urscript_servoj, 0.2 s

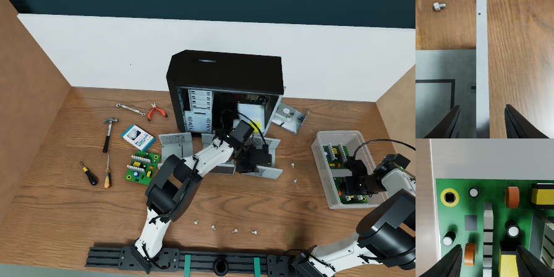R joints -41 106 69 -45 -8 -47, 283 -468 57, 21 2 -98, 10 -99 0, 42. L joints -38 123 90 -32 35 53, 336 -121 90, -6 -66 -75, -99 12 -3, 33. Camera 6 48 870, 50 3 -87, 6 -100 0
servoj([-0.7143, 1.8460, 1.1968, -0.7814, -0.1458, -0.8208]) # right
rq_move(139) # right
servoj([-0.6607, 2.1453, 1.5691, -0.5606, 0.6104, 0.9198]) # left
rq_move(163) # left

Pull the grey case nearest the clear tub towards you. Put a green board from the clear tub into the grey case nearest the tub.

servoj([-0.7162, 1.8429, 1.1880, -0.7821, -0.1505, -0.8125]) # right
rq_move(141) # right
servoj([-0.6607, 2.1374, 1.5590, -0.5564, 0.6036, 0.9066]) # left
rq_move(166) # left
